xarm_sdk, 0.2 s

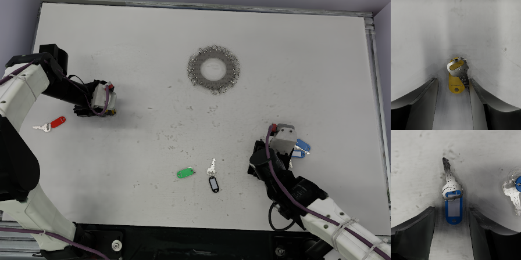R 248 -184 18, 61 -8 -79, -13 -99 0, 41. L 390 297 23, -4 -60 -80, -100 9 -2, 41. Camera 158 17 767, 22 0 -97, 4 -100 1
right.set_servo_cartesian([248.3, -183.7, 18.0, 179.9, -38.2, -7.1])
right.set_gripper_position(392)
left.set_servo_cartesian([390.2, 297.0, 22.7, -178.4, -36.8, -96.1])
left.set_gripper_position(394)

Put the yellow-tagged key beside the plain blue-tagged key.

right.set_servo_cartesian([247.6, -183.6, 12.1, 179.7, -37.4, -6.8])
right.set_gripper_position(404)
left.set_servo_cartesian([385.6, 297.1, 11.5, -180.6, -37.4, -93.8])
left.set_gripper_position(406)
